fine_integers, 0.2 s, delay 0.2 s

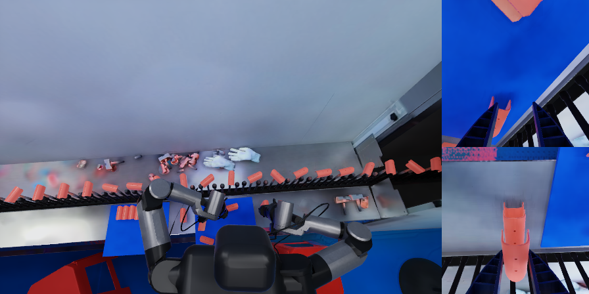R 301 -206 90, 29 4 -96, -10 100 2, 30. L 301 46 63, 17 -7 -98, 77 63 9, 43. Camera 58 26 1291, 45 2 -89, 2 -100 -1
30076,-20646,9016,-1369,28445,437,3021,30140,4570,6276,12818,26632,142,4270

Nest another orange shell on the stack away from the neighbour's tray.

30074,-20643,9016,-1350,28445,446,1962,30473,-1868,6158,17191,23445,642,4292
